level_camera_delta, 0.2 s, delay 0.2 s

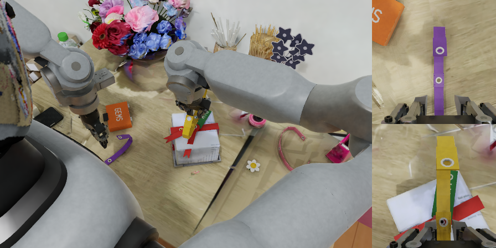R 30 677 525, 10 95 29, 95 -1 -32, 20. L -255 731 466, 0 100 0, 68 0 -74, 35. Camera 848, 0 81 59, 100 0 0

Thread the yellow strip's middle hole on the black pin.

R498506499500500500489 L500500500500500500499
